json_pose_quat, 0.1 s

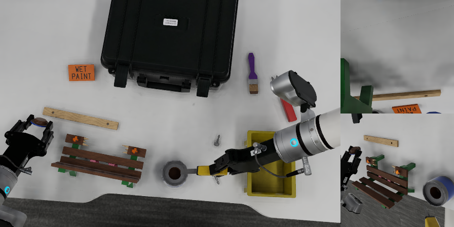R 252 -79 157, -29 71 -65, -3 -68 -73, 16. L 320 306 56, 84 -20 -50, 23 97 0, 40. Camera 156 3 975, 23 2 -97, 10 -99 0
{"right": {"position": [0.252, -0.079, 0.157], "rotation": [0.397, -0.906, -0.045, 0.140], "gripper": 0.016}, "left": {"position": [0.320, 0.306, 0.056], "rotation": [0.497, 0.102, 0.860, -0.060], "gripper": 0.040}}

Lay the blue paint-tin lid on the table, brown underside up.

{"right": {"gripper": 0.000}, "left": {"position": [0.322, 0.306, 0.040], "rotation": [0.497, 0.104, 0.859, -0.060], "gripper": 0.030}}
